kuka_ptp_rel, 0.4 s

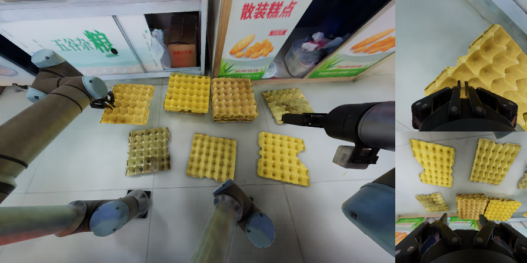R joints 45 -127 110 -96 -70 -40, 378 -364 434, 51 -1 -86, 0 100 -1, 87. L joints 96 -77 97 -111 -90 142, 545 490 181, 0 0 -100, 70 -71 1, 13. Camera 206 -63 759, 33 4 -94, 5 -100 -2

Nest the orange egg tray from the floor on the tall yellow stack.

R: GRIP(87.6)
L: PTP_REL {A1 -5.99, A2 -6.25, A3 0.32, A4 5.86, A5 0.00, A6 -4.62}
L: GRIP(0.0)
